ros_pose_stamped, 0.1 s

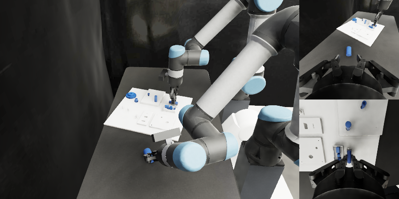R 380 -80 50, -1 0 -100, -26 -96 0, 13. L 452 393 116, 31 -67 -67, -91 -42 0, 59. Camera 441 1030 771, 5 -84 -55, -100 -7 0
right_pose: {position: {x: 0.3804, y: -0.0805, z: 0.0495}, orientation: {x: -0.991, y: 0.132, z: 0.003, w: 0.001}}
right_gripper: {position: 0.0133}
left_pose: {position: {x: 0.4523, y: 0.3928, z: 0.1161}, orientation: {x: 0.770, y: -0.492, z: 0.342, w: 0.219}}
left_gripper: {position: 0.0592}

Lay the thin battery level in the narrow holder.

right_pose: {position: {x: 0.3809, y: -0.0807, z: 0.0465}, orientation: {x: -0.990, y: 0.141, z: 0.014, w: 0.007}}
right_gripper: {position: 0.0005}
left_pose: {position: {x: 0.4522, y: 0.3928, z: 0.1160}, orientation: {x: 0.770, y: -0.492, z: 0.342, w: 0.219}}
left_gripper: {position: 0.0597}
